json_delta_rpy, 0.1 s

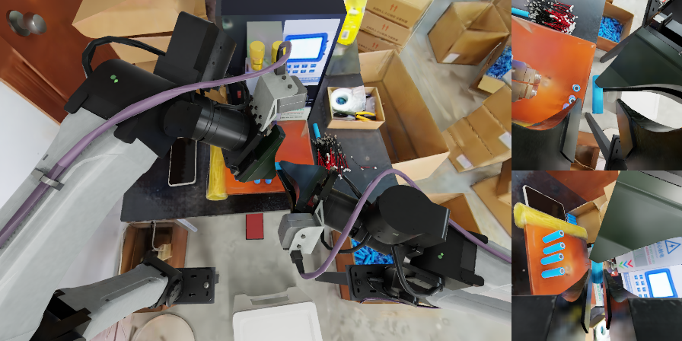R 195 14 253, 52 84 -15, 49 -15 86, 13. L 206 43 268, 4 -77 -64, -93 -26 25, 44. Camera 28 70 642, 40 -1 -92, -2 -100 1

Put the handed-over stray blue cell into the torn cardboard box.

{"right": {"grip": 0.00}, "left": {"position": {"x": 0.3, "y": -0.1, "z": 0.5}}}
